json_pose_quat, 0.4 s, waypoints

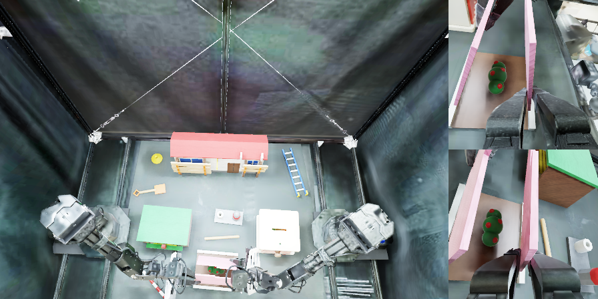R -116 -44 98, 32 70 -64, 91 -3 42, 3. L -177 78 92, -13 -90 -41, -98 5 18, 4. Camera -216 4 1238, 43 -1 -90, 2 -100 2
{"right": {"position": [-0.116, -0.044, 0.098], "rotation": [0.119, -0.591, -0.687, -0.405], "gripper": 0.003}, "left": {"position": [-0.177, 0.078, 0.092], "rotation": [0.442, 0.613, -0.576, 0.312], "gripper": 0.004}}

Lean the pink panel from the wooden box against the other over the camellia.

{"right": {"position": [-0.108, -0.049, 0.092], "rotation": [0.109, -0.596, -0.686, -0.404], "gripper": 0.000}, "left": {"position": [-0.177, 0.078, 0.091], "rotation": [0.442, 0.614, -0.575, 0.312], "gripper": 0.000}}
